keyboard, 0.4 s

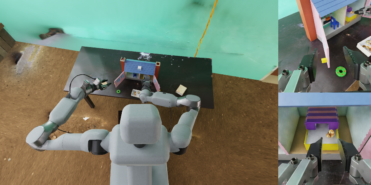R 87 1198 789, 13 50 85, 99 0 -16, 27. L -250 1083 671, 60 50 62, 72 0 -70, 40. Camera 1274, 0 88 47, 100 -1 0

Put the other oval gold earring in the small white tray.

R> d2 f9 w14 L> x1
